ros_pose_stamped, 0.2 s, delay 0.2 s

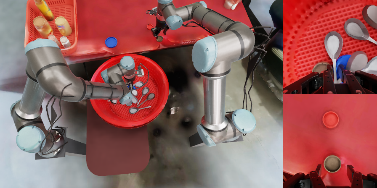R 638 -194 48, 0 -1 -100, 43 -91 1, 58. L 365 29 -105, -1 0 -100, -100 -6 1, 21. Camera -151 -7 1116, 34 -2 -94, -9 -100 -1
right_pose: {position: {x: 0.6380, y: -0.1941, z: 0.0476}, orientation: {x: 0.976, y: 0.218, z: -0.003, w: 0.004}}
right_gripper: {position: 0.0583}
left_pose: {position: {x: 0.3652, y: 0.0293, z: -0.1054}, orientation: {x: 0.728, y: -0.686, z: -0.003, w: 0.003}}
left_gripper: {position: 0.0214}

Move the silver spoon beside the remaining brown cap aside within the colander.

right_pose: {position: {x: 0.6124, y: -0.2209, z: 0.1071}, orientation: {x: 0.976, y: 0.217, z: -0.003, w: 0.004}}
right_gripper: {position: 0.0585}
left_pose: {position: {x: 0.3655, y: 0.0295, z: -0.0992}, orientation: {x: 0.727, y: -0.686, z: -0.003, w: 0.002}}
left_gripper: {position: 0.0000}
